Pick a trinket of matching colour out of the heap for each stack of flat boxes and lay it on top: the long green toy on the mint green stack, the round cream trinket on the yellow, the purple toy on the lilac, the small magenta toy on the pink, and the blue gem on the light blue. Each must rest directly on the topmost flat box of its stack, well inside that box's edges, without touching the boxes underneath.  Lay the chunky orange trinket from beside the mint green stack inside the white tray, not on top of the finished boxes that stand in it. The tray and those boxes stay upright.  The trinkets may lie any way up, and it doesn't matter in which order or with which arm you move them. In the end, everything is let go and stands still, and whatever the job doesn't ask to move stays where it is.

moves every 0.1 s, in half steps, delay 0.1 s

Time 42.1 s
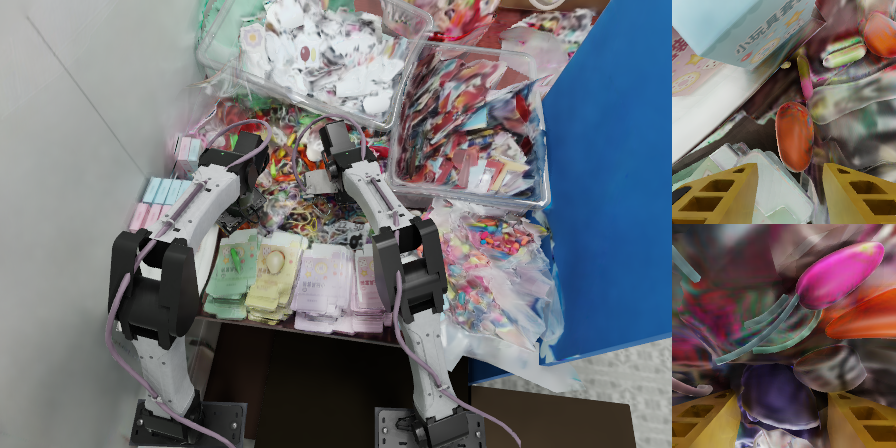C566 R509722375506594535484467593046 L447712347480598509568507573037

R501488496 L501494504
R501482496
R500476498
R500472498
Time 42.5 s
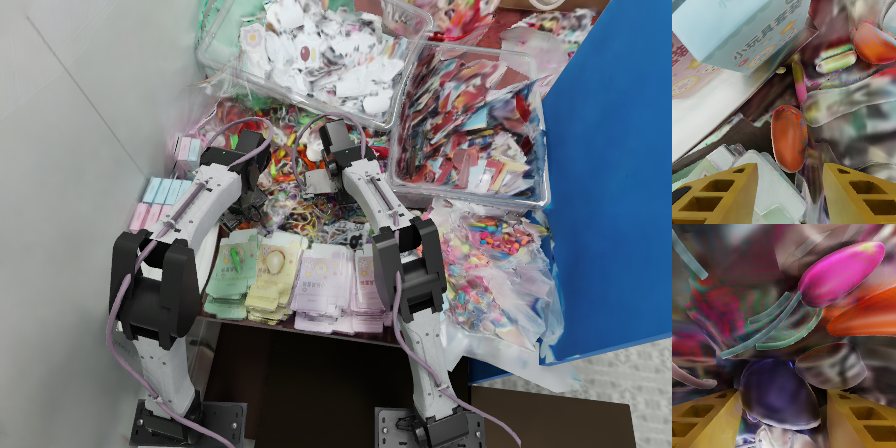C566 R510721374507594533484468593046 L447711348479597510567507574037

R500470498
R500470498
R500470498
R500472500
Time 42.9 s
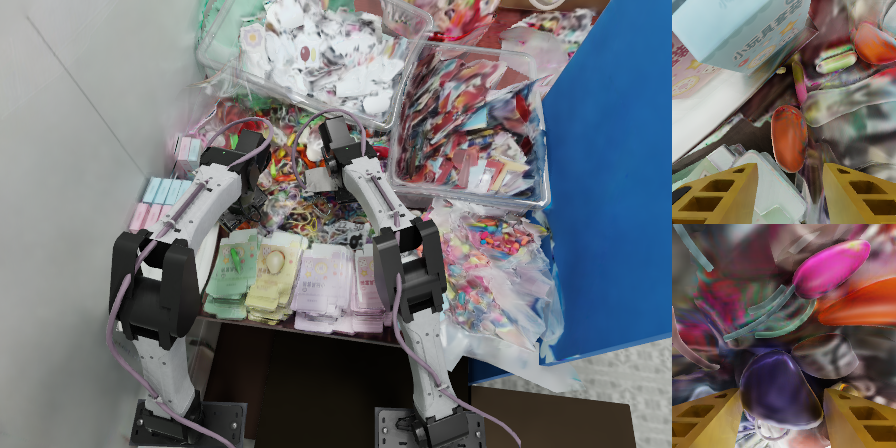C566 R510719374507594533484469594046 L447711348479597510567507574037

R500476500
R500480498
R500482498
R500482498
R500482498
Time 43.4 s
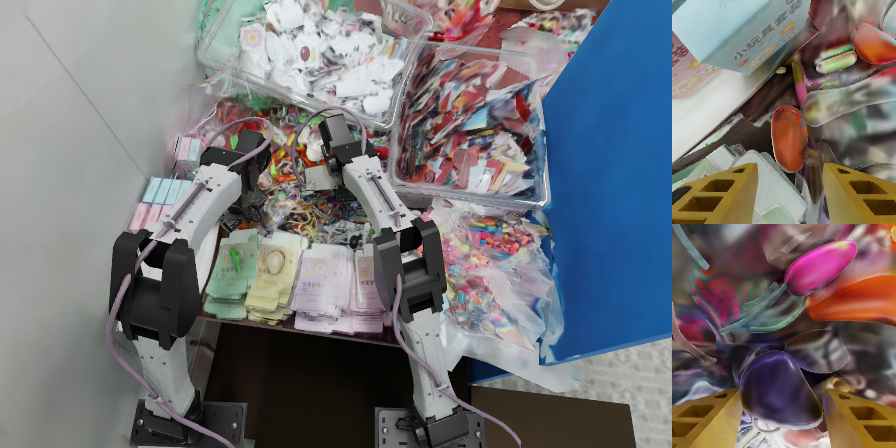C566 R510719375507594533484469594046 L447711348479597510567507574037

R500482498
R498482500
R498484500
R498484500
R498484502
R498484502
R498484502
R498486502
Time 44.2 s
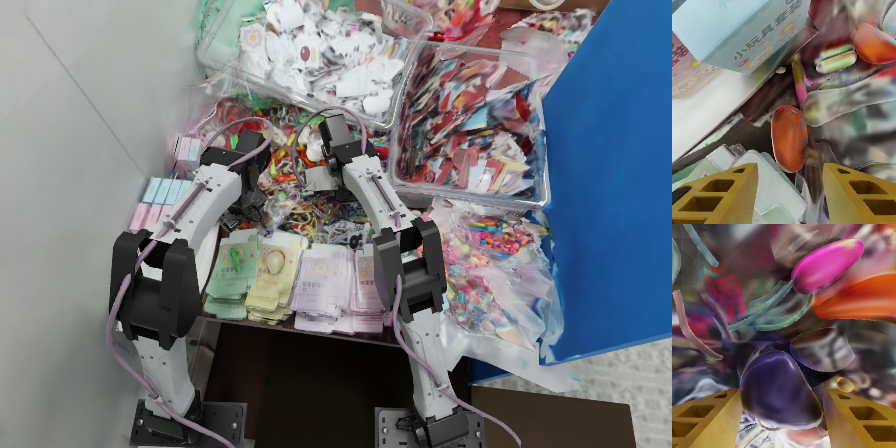C566 R510719374507594532484469594046 L447711348479597510567507574037

R498486502
R498488502
R500494500
hold
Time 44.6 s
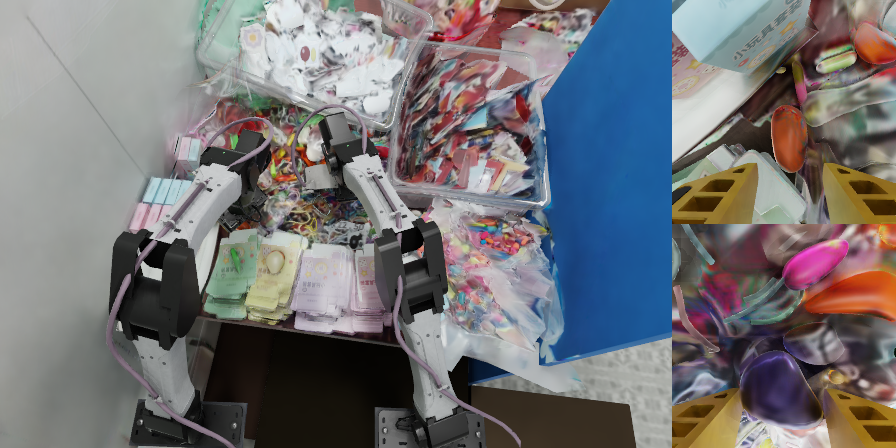C566 R510717374507594533484468593046 L447711348479597510567507574037

hold
R500504498
R500504498
R500504498
R500504498
R500504498
R500504498
R498490490496510501500 L494518499
R498476480495518503500 L485534499496498501500
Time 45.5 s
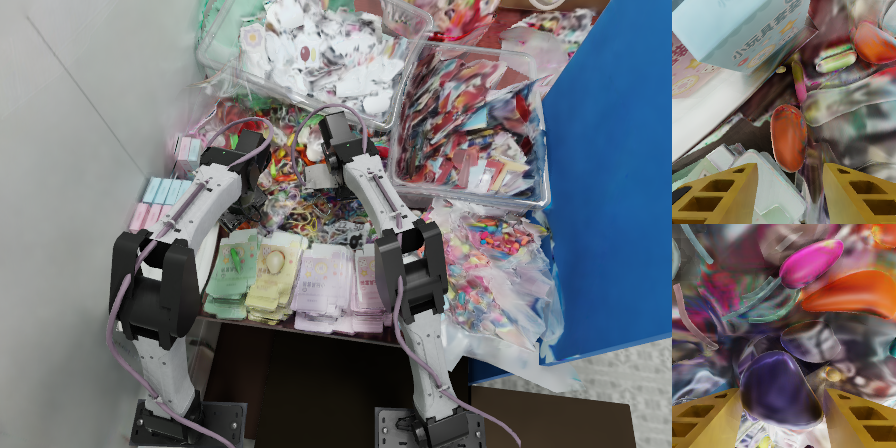C566 R510716374507594533485468594046 L447711348479597510567507574037

R495454475497532505500 L481548496
R488438470499542506500 L477558497494500501500
R480432463502548508500 L480558494492500502500
R476436460504550507500 L478550494492500502500
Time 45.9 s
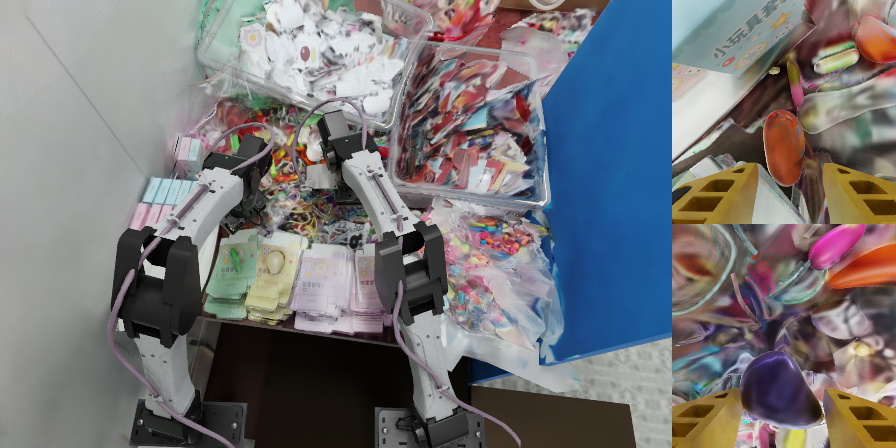C566 R510711366511597523502476597046 L447717348479597510568507573037

R478454449501552506500 L479538496
R481470445499554506500 L479532498
R481486436497556505500 L484524499
R483500424495556503500 L486518501498498500500
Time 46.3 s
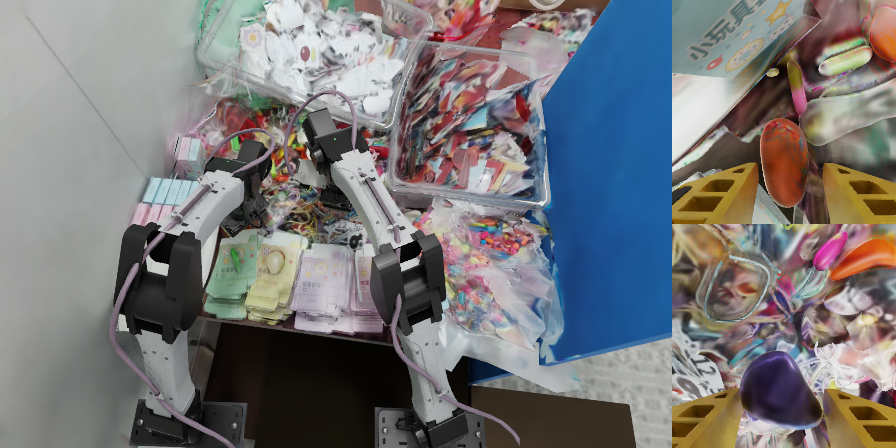C566 R507704359512597520524477594046 L447720348479597510568507573037

R485512415490556502500 L486514501498498500495
R485514413490556502500 L486514501498498500495
R485512415490556502500 L485514499498498500494
R483510416491556504500 L485514499498498500494
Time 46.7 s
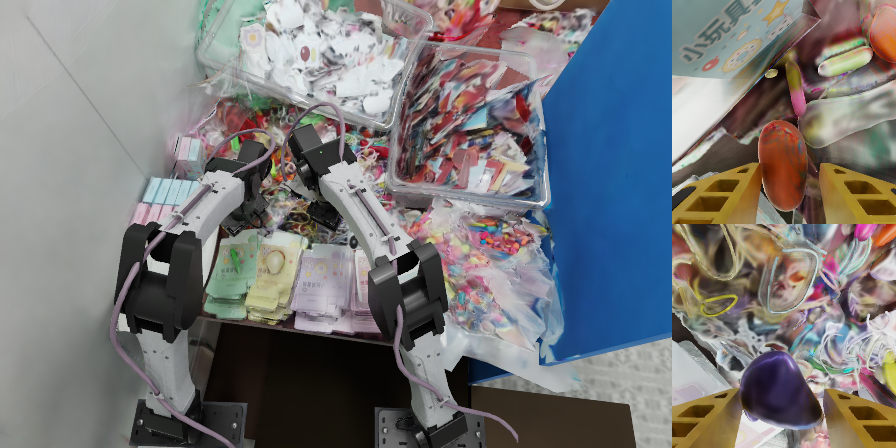C566 R504703345515598512552482584046 L447720349480597510568507573031

R481510414491556506500 L485514499498498500494
R480512412489556506500 L485514497496498501494
R480512410487556505500 L487514496496498501494
R478512411487556505500 L491512498498498500494
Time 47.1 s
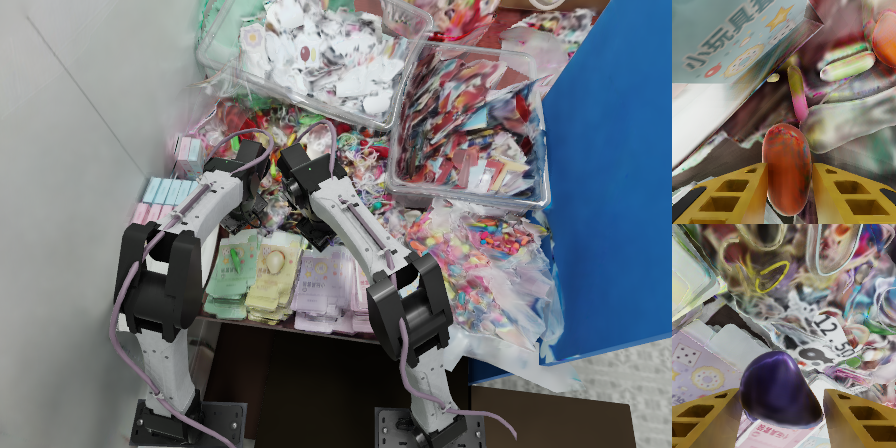C566 R501703333514599505570486570046 L446721349480597510568507573024

R478516411487556505500 L495508497498500500494
R480516410487556505500 L495508497498500500495
R485530424489552504500 L495508497498500500495
R486542440489548504500 L495508497498498500507
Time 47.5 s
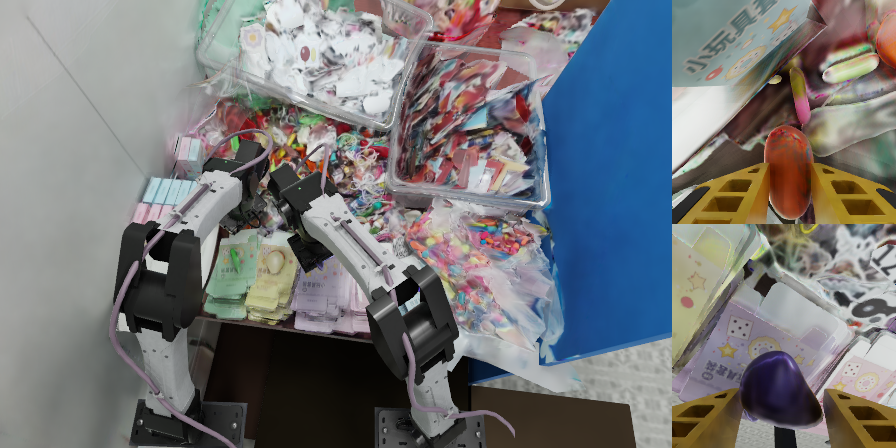C566 R498704318510599496588493547046 L446721349480597510568507573022

R492548461490536502500 L495508497
R496546472492522500500 L495508497
R498538482493512497500 L495508497
R499532486495504497500 L495508497
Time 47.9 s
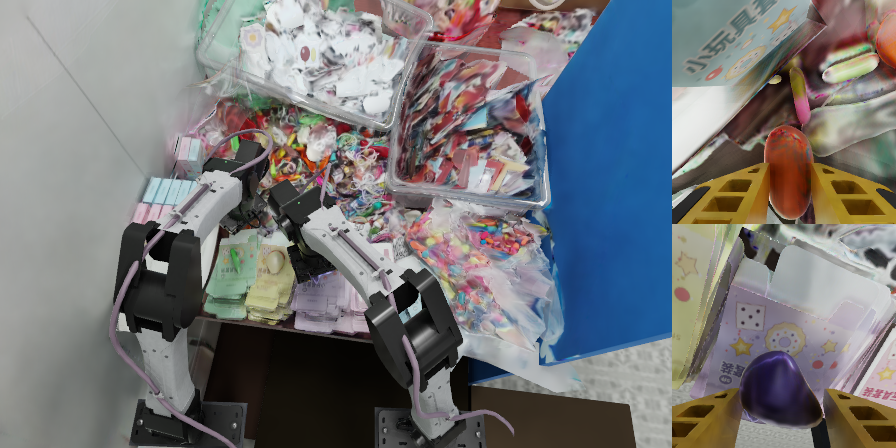C566 R497709314507599492594496533046 L446721349480597510568507573022

R500526488 L495508497
R502524487495500495500 L495508497
R502520487495498495500 L497500496
R502518489495498495500 L499494496
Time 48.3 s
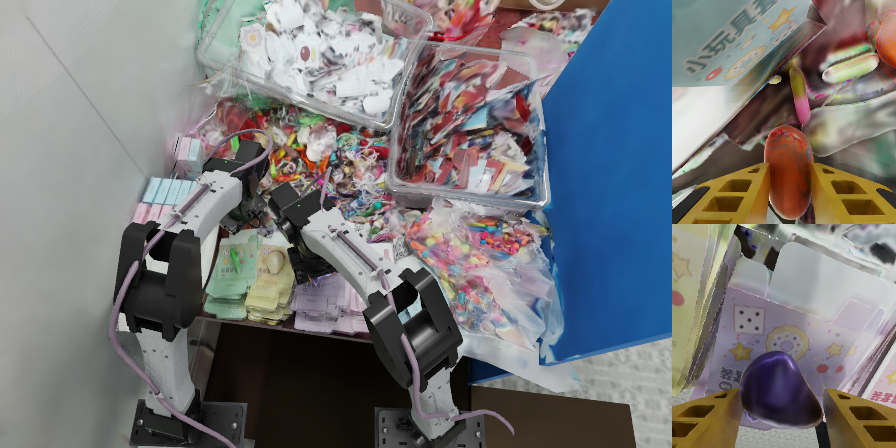C566 R497710314507599492595496532046 L446721349480597510568507573022

R502518489495498495500 L501482494
R502518489495498495500 L505470495
R502518489495498495500 L505468497
R503516493 L508462498
R503514495 L511458504
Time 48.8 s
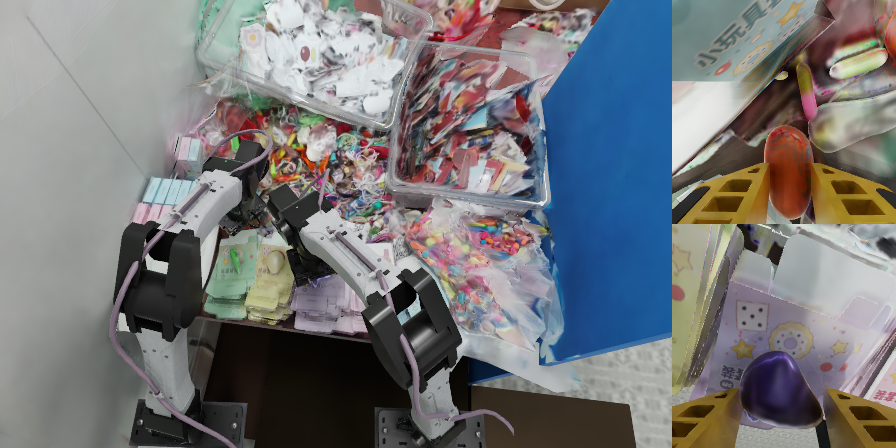C566 R496710313507599492594496533046 L445720347479597507568509573022

R504514497 L512452508508498498500
R504512497 L513446516510498498500
R502510498 L516442517512498498500
R502506500 L516440519514498497500
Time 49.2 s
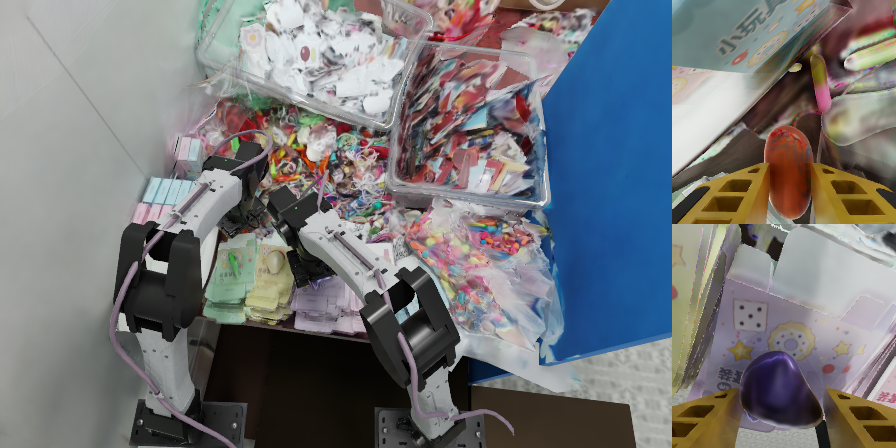C566 R496711313508599491594495533046 L445720346478598504568512572022

L514444520514498497500
L514444520514498497500
L514446520514498497500
L514448520514498497500
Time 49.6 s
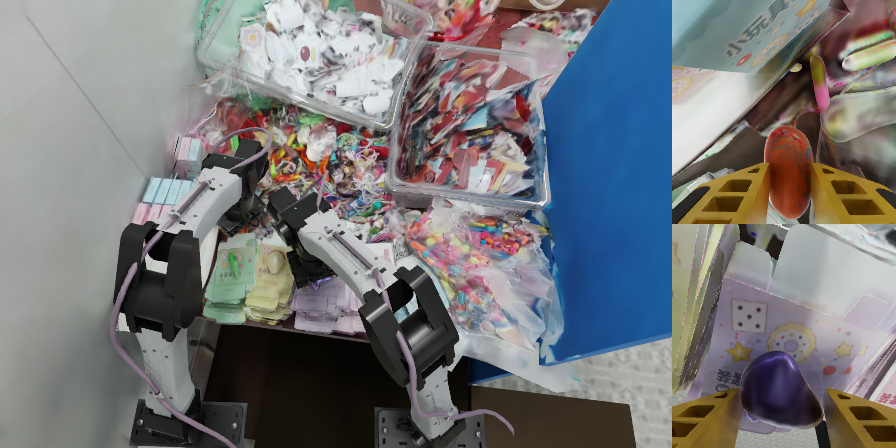C566 R497712313509599490594495533046 L445718346478598504568513572022

L514450520514498497500
L514452520514498497500
L511458516514498497500
L510466510510500498500
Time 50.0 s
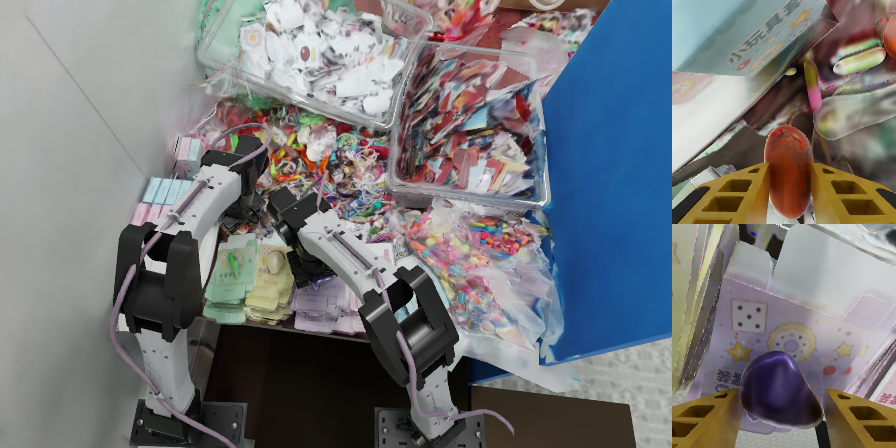C566 R497712313509599490594495533046 L445716347479598506567510573022

L507478505506500499500
L504492501
hold
hold
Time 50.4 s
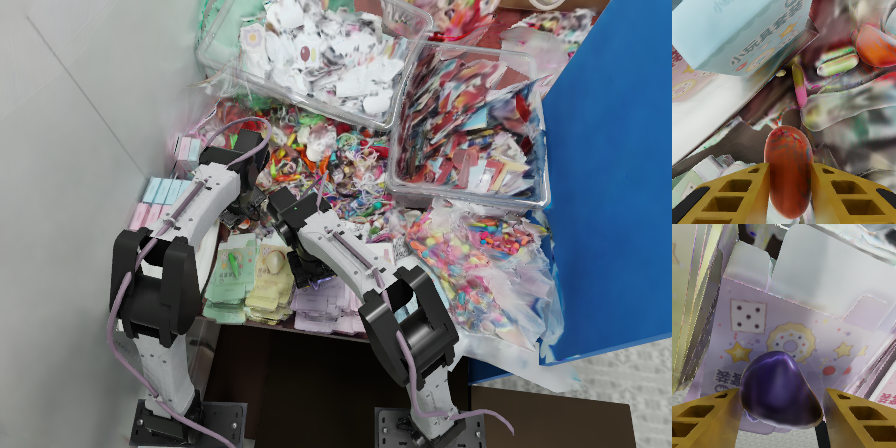C566 R497712313509599490594495533046 L447712348480597509567507574022

hold
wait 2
R500500500500500500520 L494488493500500502500
R500500500500500500520 L493474485503500504500
R500494500500500500510 L482454469507500507500
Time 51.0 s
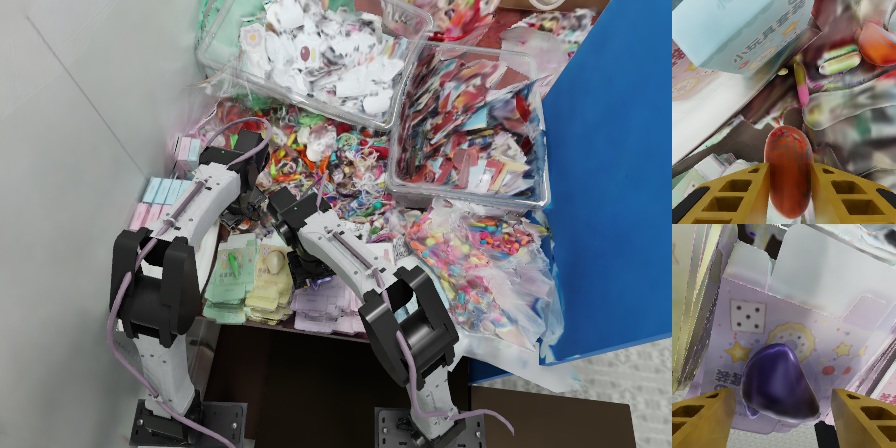C566 R497712313509599490594495533060 L447711348479597509567507574022

R500488500 L472444451508500509500
R498486502 L467458447504500509500
R497478505 L457482439502500512500
R496470509 L445504429500500512500
